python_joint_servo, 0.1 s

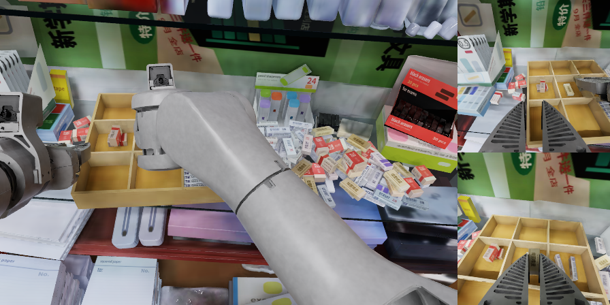R joints -11 6 -31 -61 39 -45 -37, 758 30 87, 73 8 -68, 10 -100 -1, 19. L joints 40 10 7 -114 -31 70 25, 667 184 124, 78 -3 -63, -4 -100 0, 32. Camera 241 -21 568, 67 -11 -74, -11 -99 6
right.servo_j([-0.191, 0.110, -0.541, -1.072, 0.685, -0.792, -0.638])
right.gripper.move(0.019)
left.servo_j([0.695, 0.167, 0.123, -1.991, -0.538, 1.218, 0.436])
left.gripper.move(0.032)

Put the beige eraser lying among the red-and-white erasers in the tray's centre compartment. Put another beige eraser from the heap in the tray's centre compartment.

right.servo_j([-0.133, 0.178, -0.563, -0.861, 0.658, -0.667, -0.589])
right.gripper.move(0.014)
left.servo_j([0.748, 0.209, 0.082, -2.059, -0.557, 1.237, 0.402])
left.gripper.move(0.033)
